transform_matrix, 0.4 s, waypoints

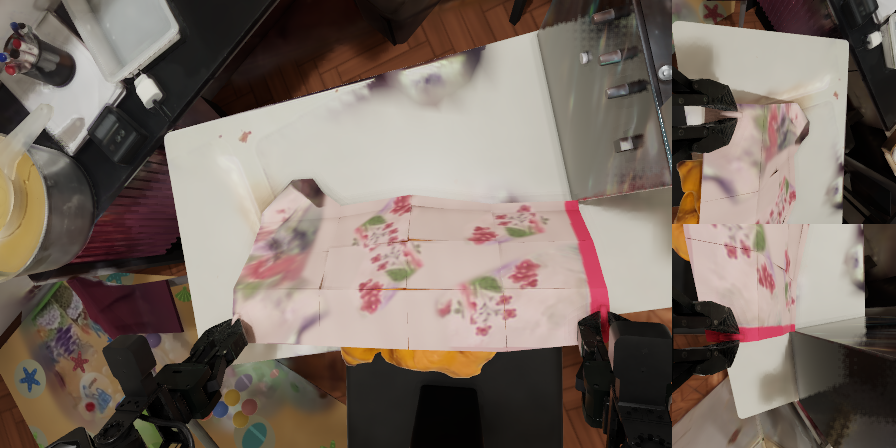R 168 -213 198, 41 -13 -90, 1 -99 14, 9. L 134 332 195, 45 -9 -89, 9 -98 15, 9. Camera 302 -14 884, 0 24 -97, -1 -97 -24
right matrix: 0.910 0.006 0.415 0.168 0.065 -0.990 -0.127 -0.213 0.410 0.142 -0.901 0.198; gripper: 0.009
left matrix: 0.889 0.093 0.448 0.134 0.149 -0.985 -0.091 0.332 0.433 0.148 -0.889 0.195; gripper: 0.009

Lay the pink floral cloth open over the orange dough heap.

right matrix: 0.922 -0.002 0.388 0.090 -0.005 -1.000 0.007 -0.220 0.388 -0.008 -0.922 0.172; gripper: 0.000
left matrix: 0.902 0.092 0.422 0.055 0.122 -0.992 -0.043 0.323 0.414 0.090 -0.906 0.168; gripper: 0.000
